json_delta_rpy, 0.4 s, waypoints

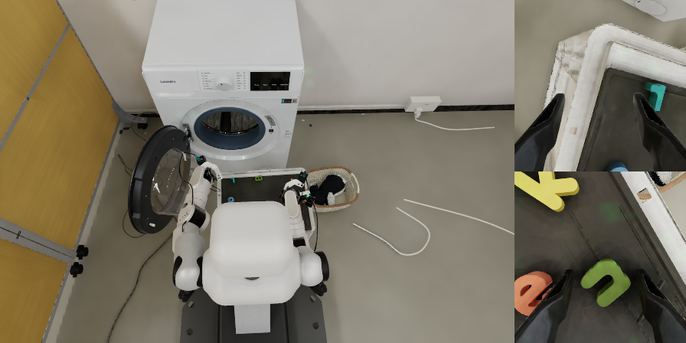R 341 -201 477, 41 -22 -88, -47 -88 0, 38. L 410 140 522, 44 -15 -89, 31 -90 30, 40. Camera -132 -11 1608, 46 -2 -89, -3 -100 1

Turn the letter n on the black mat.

{"right": {"position": {"x": -0.5, "y": 0.3, "z": -0.7}, "rotation": {"roll": 0.1, "pitch": 0.1, "yaw": -0.2}, "grip": 0.50}, "left": {"position": {"x": 0.1, "y": -0.2, "z": 0.1}, "rotation": {"roll": -0.1, "pitch": 0.1, "yaw": 0.0}}}
